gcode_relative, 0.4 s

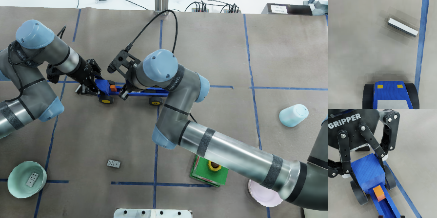R 542 118 92, 22 44 -87, 87 -49 -3, 25. L 549 213 72, -2 -34 -94, 100 -1 -2, 47. Camera 195 -22 807, 35 0 -94, 2 -100 1

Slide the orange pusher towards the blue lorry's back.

T1 G91 G1 X1.8 Y-1.7 Z13.2 A3.6 B-2.4 C16.5 S24.8
T2 G91 G1 X0.0 Y0.0 Z0.0 A0.0 B0.0 C0.0 S6.3
